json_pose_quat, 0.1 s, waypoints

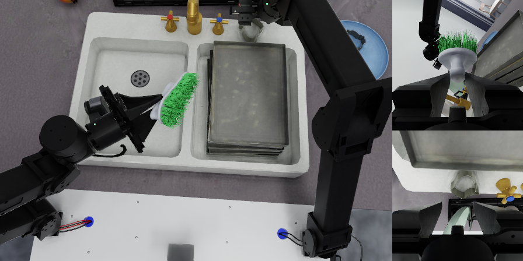R 511 -157 131, 44 4 -90, -7 100 1, 55. L 233 54 216, 56 -83 4, -36 -28 -89, 23. Camera -14 -32 816, 31 2 -95, 7 -100 1
{"right": {"position": [0.511, -0.157, 0.131], "rotation": [0.227, -0.033, 0.973, 0.014], "gripper": 0.055}, "left": {"position": [0.233, 0.054, 0.216], "rotation": [0.043, -0.351, 0.597, -0.720], "gripper": 0.023}}

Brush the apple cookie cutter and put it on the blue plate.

{"right": {"position": [0.515, -0.143, 0.114], "rotation": [0.239, -0.082, 0.967, 0.022], "gripper": 0.054}, "left": {"rotation": [0.037, -0.349, 0.596, -0.722], "gripper": 0.000}}
